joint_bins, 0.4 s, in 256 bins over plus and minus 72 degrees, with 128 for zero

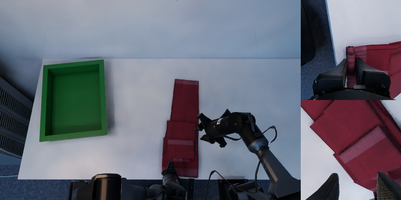R joints 14 75 -49 24 59 50, 217 -155 151, 5 40 -92, -72 -62 -31, 34. L joints -90 112 -59 30 44 -18, 75 -37 21, 34 -1 -94, 94 -9 34, 12. Camera 7 42 1063, 36 -1 -93, -2 -100 0

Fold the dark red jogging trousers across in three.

132 132 127 126 125 146 87 128 128 129 128 128 128 0
